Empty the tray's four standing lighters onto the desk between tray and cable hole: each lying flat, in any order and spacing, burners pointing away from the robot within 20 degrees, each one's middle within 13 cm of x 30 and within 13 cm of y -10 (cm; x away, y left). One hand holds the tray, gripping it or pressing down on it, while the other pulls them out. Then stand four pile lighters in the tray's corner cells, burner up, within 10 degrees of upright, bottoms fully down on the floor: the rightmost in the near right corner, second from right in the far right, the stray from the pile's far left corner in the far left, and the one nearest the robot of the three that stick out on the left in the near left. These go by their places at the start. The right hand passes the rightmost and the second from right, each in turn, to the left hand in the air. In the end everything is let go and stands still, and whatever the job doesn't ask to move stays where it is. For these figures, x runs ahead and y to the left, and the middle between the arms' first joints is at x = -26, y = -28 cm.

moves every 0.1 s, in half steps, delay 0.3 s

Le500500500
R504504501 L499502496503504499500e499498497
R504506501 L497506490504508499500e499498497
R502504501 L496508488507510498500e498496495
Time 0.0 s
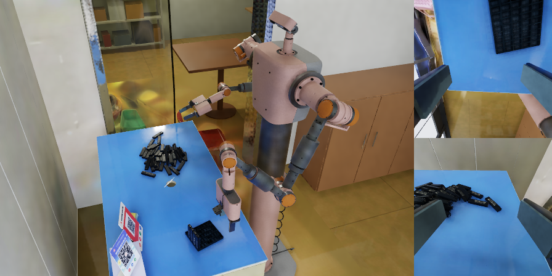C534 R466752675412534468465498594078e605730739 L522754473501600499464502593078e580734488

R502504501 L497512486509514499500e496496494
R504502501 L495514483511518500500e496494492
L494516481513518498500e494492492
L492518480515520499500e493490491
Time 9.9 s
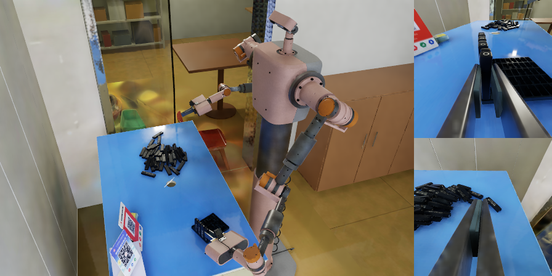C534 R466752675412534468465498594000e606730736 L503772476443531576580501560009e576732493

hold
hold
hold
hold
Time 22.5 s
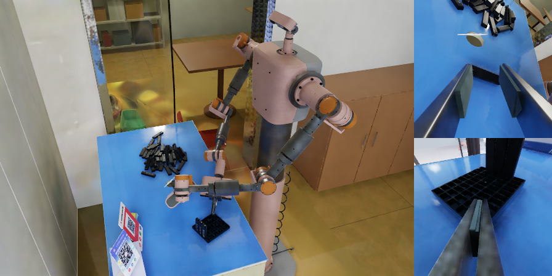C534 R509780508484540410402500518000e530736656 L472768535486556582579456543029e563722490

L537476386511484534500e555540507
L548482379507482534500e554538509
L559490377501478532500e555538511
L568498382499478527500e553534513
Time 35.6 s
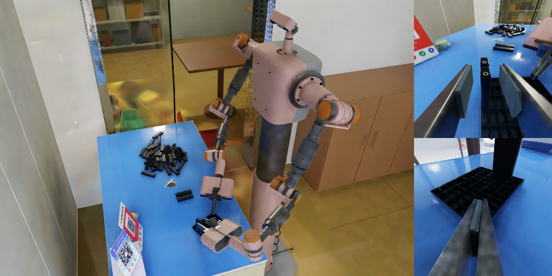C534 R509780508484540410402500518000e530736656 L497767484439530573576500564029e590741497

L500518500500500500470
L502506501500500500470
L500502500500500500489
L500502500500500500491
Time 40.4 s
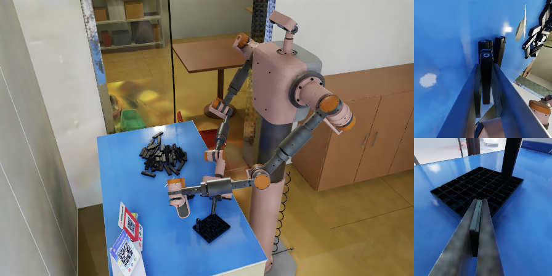C534 R509780508484540410402500518000e530736656 L476778531503567574472430565009e553710487

L499516497
L499514497
L500510500
L500512500
L500508500500500500514
L500502500500500500512
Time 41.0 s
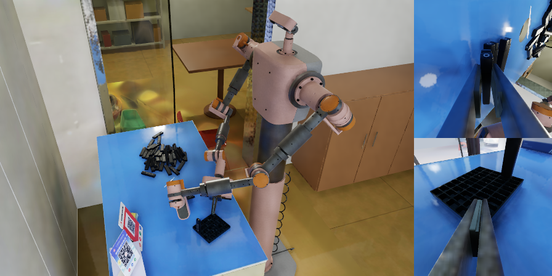C534 R509780508484540410402500518000e530736656 L476781531503567574472430565009e552709488

L500498500502500501505
hold
hold
hold
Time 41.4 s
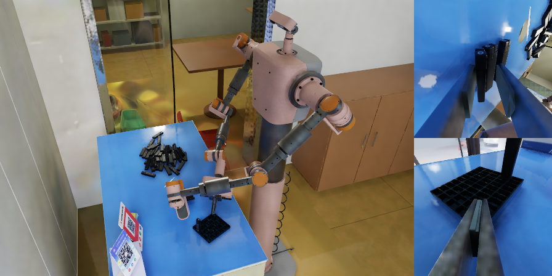C534 R509780508484540410402500518000e530736656 L476781532503567574473429565022e552708489

L501494492
L501486485
L500484481500498500508
L500484483500498500508
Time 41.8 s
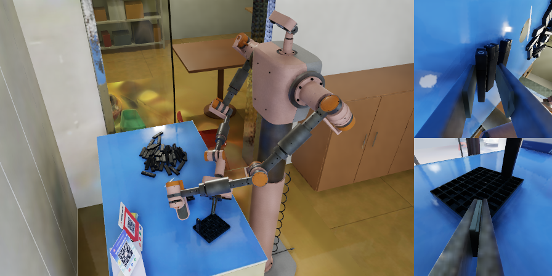C534 R509780508484540410402500518000e530736656 L476781531503567574473429565022e552709488

L501482490496504516500
L501478496494508530500e561550460
L504488499496532547500e542532471
L504500499495554560500
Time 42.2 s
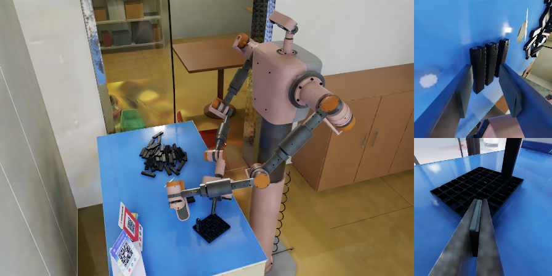C534 R509780508484540410402500518000e530736656 L476777528500568574476429566029e555710485

L501502498495558560500
L500500500497558561500
L500500500497558561500
L500500500497556561500
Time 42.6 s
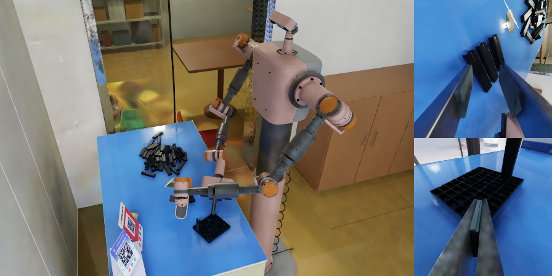C534 R509780508484540410402500518000e530736656 L476776527496569572528432567029e560715481

L500500500499530533500
L500500500500506506500
hold
hold
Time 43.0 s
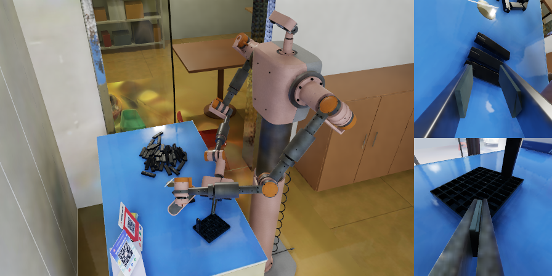C534 R509780508484540410402500518000e530736656 L476776528495569572573453550029e560714481

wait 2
L500496500501500503500e504504499
L499488502508500507500e512514502
L499476504515500516500e523526506
L499468497520498522500e535540508
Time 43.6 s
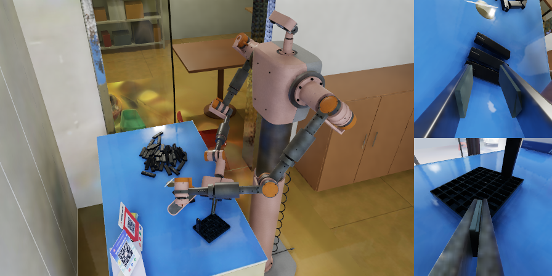C534 R509780508484540410402500518000e530736656 L476776528495569572573453550029e562716481

L501462485524496528500e547548512
L504458465524492534500e556554516
L511460445521486537500e565558519
L521464425516482540500e570558523
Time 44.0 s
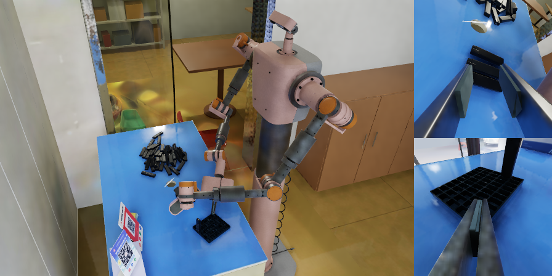C534 R509780508484540410402500518000e530736656 L476770527485557581580459544029e568722482

L531472407512480538500e572554524
L541480398506478536500e570548525
L550488395501476532500e569542527
L555494399496476528500e563536525
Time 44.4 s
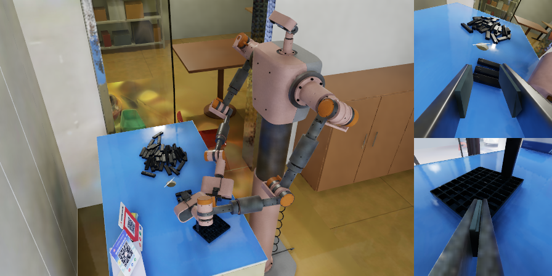C534 R509780508484540410402500518000e530736656 L480762513463540584585477548029e581733486

L554498413494478521500e554528521
L545500433495484515500e541520517
L529502460495490509500e524510509
L512502483e509504503
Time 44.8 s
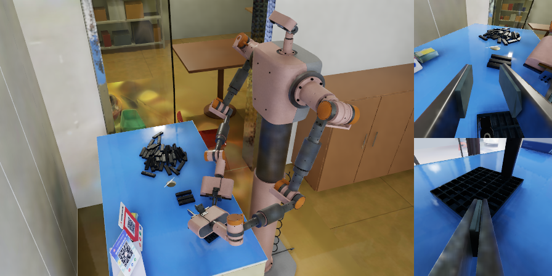C534 R509780508484540410402500518000e530736656 L490761493443532576579496561029e592740491

L503500497
hold
hold
hold
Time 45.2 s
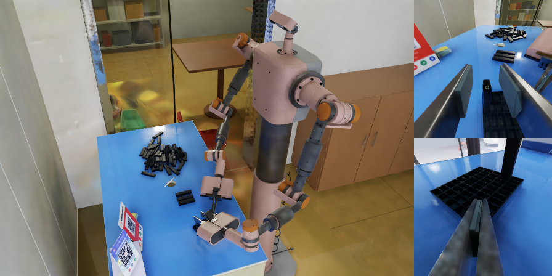C534 R509780508484540410402500518000e530736656 L494761488439531572576500565029e597742492

L501512498
L503522499
L502528501
L501530503
L499520502
L500518500
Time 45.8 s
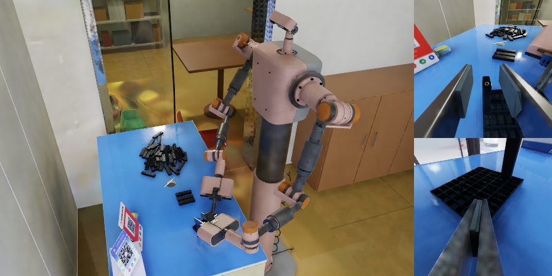C534 R509780508484540410402500518000e530736656 L494764488438531572576501565029e597742492

L498522499
L498518499
L500516500
L498516499
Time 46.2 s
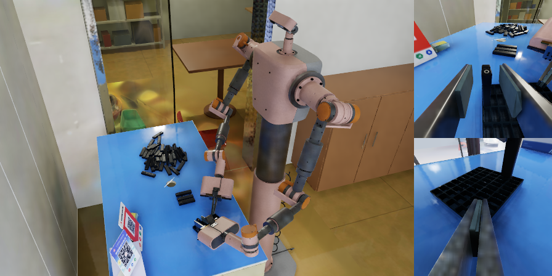C534 R509780508484540410402500518000e530736656 L494768488438531572576500565029e597742492

L498516499
L500508500500500500471
L500502500500500500471
L500500500500500500489
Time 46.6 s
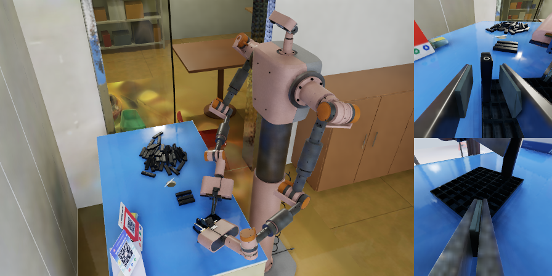C534 R509780508484540410402500518000e530736656 L494772488438531572576500565029e597742492

L500500500500500500491
L500500500500500500491
L498500499500500500491
L501488503
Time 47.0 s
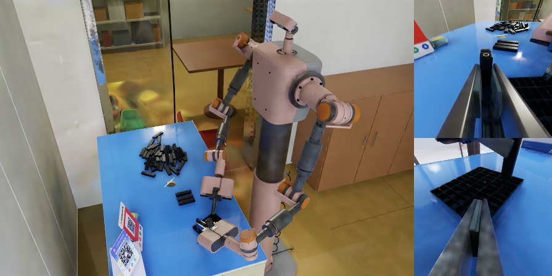C534 R509780508484540410402500518000e530736656 L494772488438531573576500565009e597742492

L502476505
L503480503
L499480502501498490491
L497476501504496478491
L497474501503498480491
L497484501499500491491
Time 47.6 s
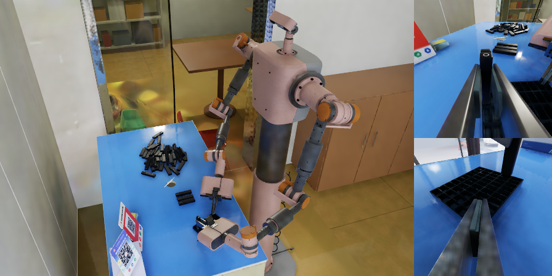C534 R509780508484540410402500518000e530736656 L494768488439533572575496566009e597742492

L500496500
hold
hold
hold
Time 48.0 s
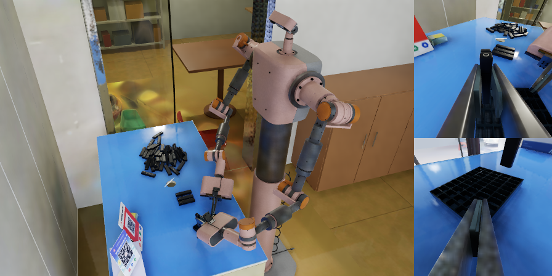C534 R509780508484540410402500518000e530736656 L494765489441537572574489566009e596742492

L497500503503500499491e497500501
L489500513506500494491e492496499
L481500529511502487491e483492494
L472498543514504479491e474488491
L465498556518506474491e464482487
L462500565520508469491e459478485
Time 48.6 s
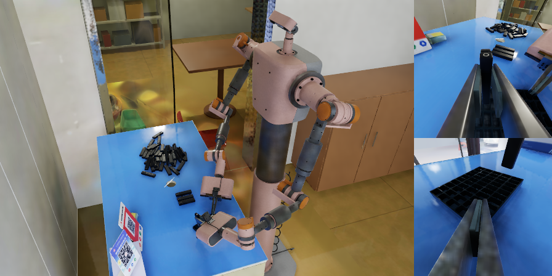C534 R509780508484540410402500518000e530736656 L492765491443537573573483566009e594741491

L462502571520508462491e452474485
L463504574517506457491e449470484
L467506575515506452491e449466484
L474510573512504449491e445462482
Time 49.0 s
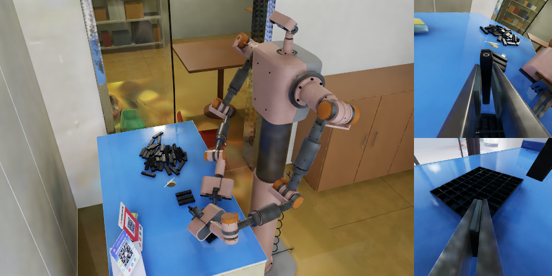C534 R509780508484540410402500518000e530736656 L485765504455538581568456558009e586737489

L480514567507502445491e444458484
L485518560503502444491e442454483
L489522549499498444491e442450485
L493526536495494443491e447452487
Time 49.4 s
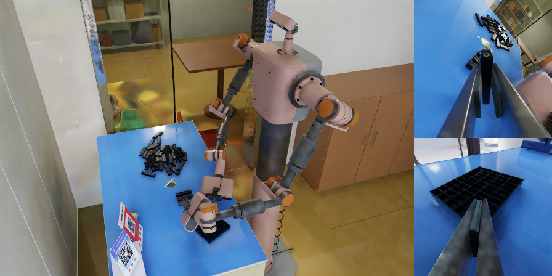C534 R509780508484540410402500518000e530736656 L479768518472544585546428552009e576729486

L499526525490494445491e451452489
L502524513486492450491e455452490
L501524503486488457491e463456491
L504524495486488461491e467460492
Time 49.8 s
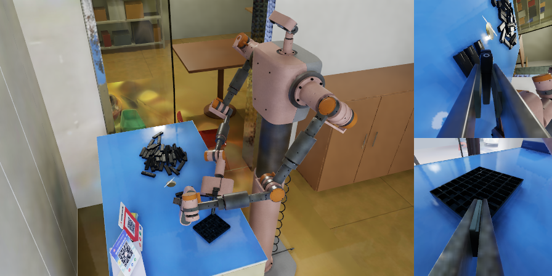C534 R509780508484540410402500518000e530736656 L478773526489554583511417555009e565720483

L504520489487488466491e470462494
L502514488486490474491e476470496
L501510490490494481491e484478498
L501506492493496489491e490486499
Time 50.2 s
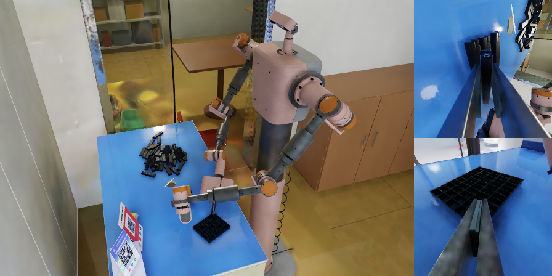C534 R509780508484540410402500518000e530736656 L479777526499563577481424562009e558712481

L499502496e498496499
hold
hold
hold
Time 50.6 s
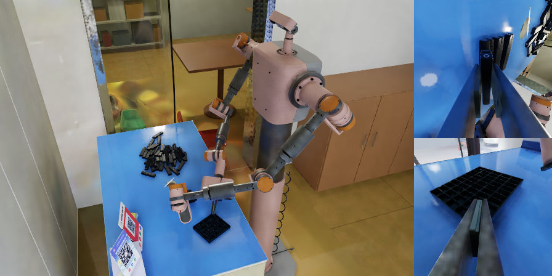C534 R509780508484540410402500518000e530736657 L479779525503567574472429565009e555709481

hold
R501492504 L500508500
R499484508 L499518497
R501476509503504497525 L499518497
R504472508508506494525e542514500 L500512500
R503470510509506493512 L499508502
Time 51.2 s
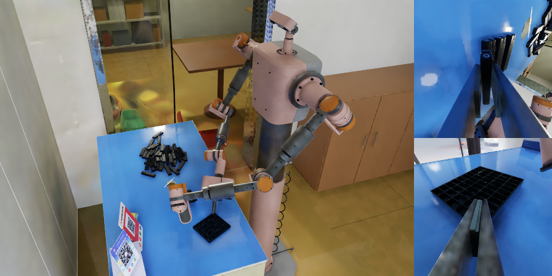C534 R510780509484540410401499517000e532737657 L479780524503567574472430565009e555708482

R502466507508504494500 L500504500499500502514
R499468510510504497500 L500500500499500502512
R497470508510504497500 L500500500500500500505
R501470509511504498500 L500496494
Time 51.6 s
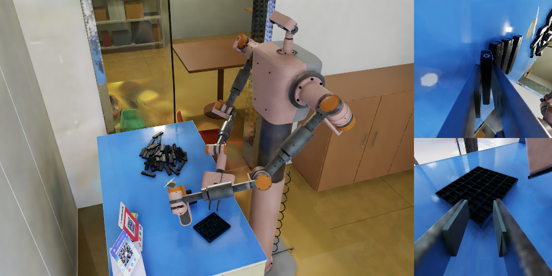C534 R510776512483548414402503521025e536738658 L478782524503567574472430565016e554708483

R502470511511502498500 L501490490
R505474510509502499500 L500488487
R502478507508504496500 L500490487502500501508
R502478507510502497500 L501492492502500501508
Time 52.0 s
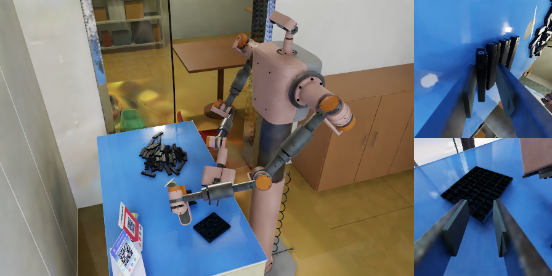C534 R510771514482555419403504524025e533737657 L478781524502567574472429565021e554708482

R502478507509502499500 L501492492
R500480506507502498500 L501494492
R502478507508502496500 L501488496499512504500
R502474511510504495500 L502482501497524508500
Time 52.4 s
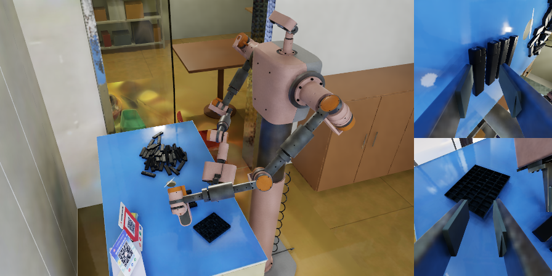C534 R511767516481561423404505527025e528734655 L479779522503567574472429565029e554706481

R503474510510502497500 L501480503495522507500
R502480505506500500500 L499486504497512503500
R501488503504500499500 L499496502
R501492503
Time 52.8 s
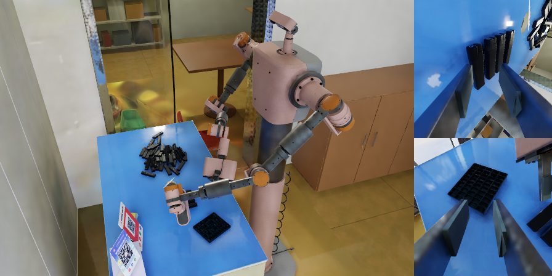C534 R511763518482567428405506530025e522730653 L479776521508568573483429568029e550702482

R500492500502500501500
R502492501
R499494502502500501500
R501494503503502499500
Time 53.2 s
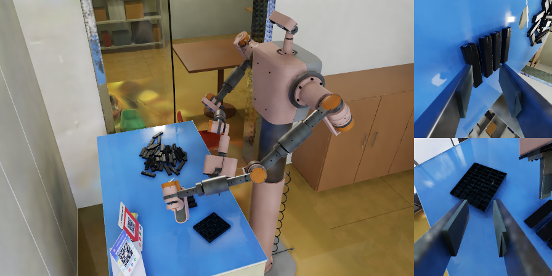C534 R512761519482569430405506531025e517727652 L479776521509569572485429569029e549700483

R502494501
R500492500
R502494501503500499500
R501494503
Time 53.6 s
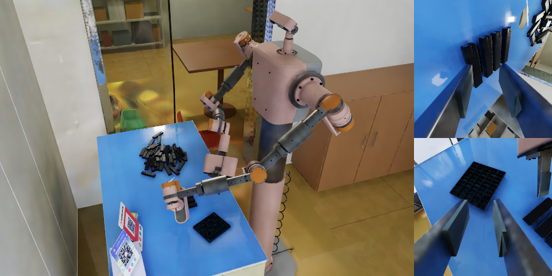C534 R512760519481570431405506532025e514724651 L479776521509569572485429569029e549700483

R499492502e491490497
R500494500503500499500
R502494501
R497494501e497496497
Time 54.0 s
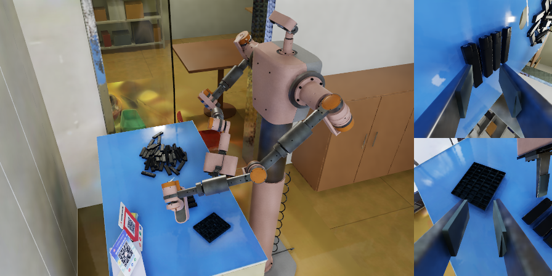C534 R512759520482571432405506532025e511721650 L479776521509569572485429569029e549700483

hold
hold
hold
hold
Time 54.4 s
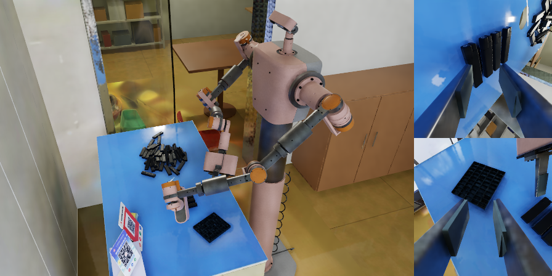C534 R512759520482572433405506532025e510720650 L479776521509569572485429569029e549700483

hold
L497492501e503504497
L492474510502500501500e506504494
L486448521e510506489
L486424527503500503500e512508483
L490408533e516510480
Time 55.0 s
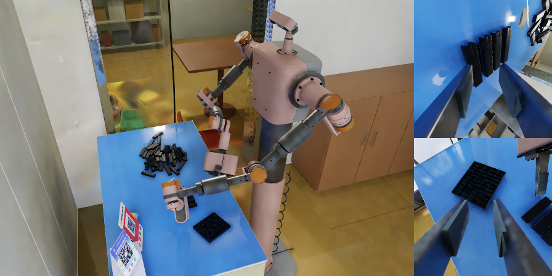C534 R512758520482572433405506532025e510720650 L479774522510569572485429569029e549701483

L502400537501504503500e513506481
L514396539501506504500e512504483
L523400538501508504500e512506483
L531410532499508504500e512504485
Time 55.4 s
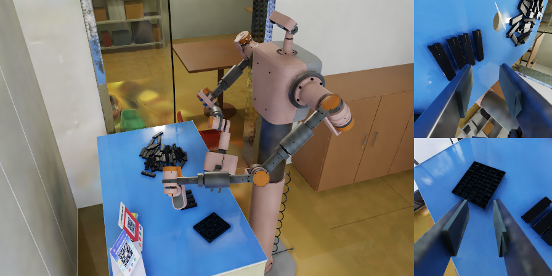C534 R512758520482572433405506532025e510720650 L477756529509568573485428568029e551702480

L533424527497506501500e511504487
L531444520497504503500e510504489
L521468512e507504492
L509488505e501500496
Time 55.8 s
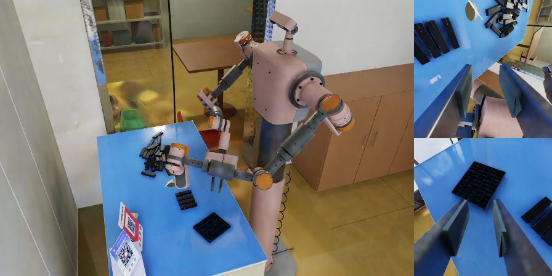C534 R512758520482572433405506532025e510720650 L482737535511568572488429569029e554703477

hold
hold
hold
hold
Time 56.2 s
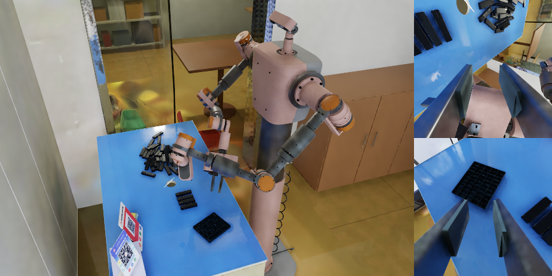C534 R512758520482572433405506532025e510720650 L485733537511569571490429570029e555703476

R484504509502502501500e497500503
R435512538510508501500e489506519
R372524584520514503500e477512541
R318534634529520502500e464516564
R287538685536524500500e457518584
R273536735540526495500e455516601
